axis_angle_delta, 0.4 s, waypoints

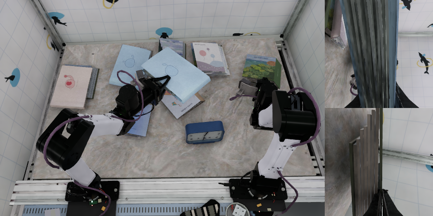R 430 -393 82, 91 -32 -25, 27 2 96, 2. L 362 15 200, 68 -73 -2, 2 -1 100, 19. Camera -172 -7 943, 49 5 -87, 0 -100 -5

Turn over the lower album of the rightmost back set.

right position: 0.1 0.0 0.3; rotation: -0.13 -0.99 0.00 0.7; gripper: 0.0
left position: 0.0 0.0 0.0; gripper: 0.0
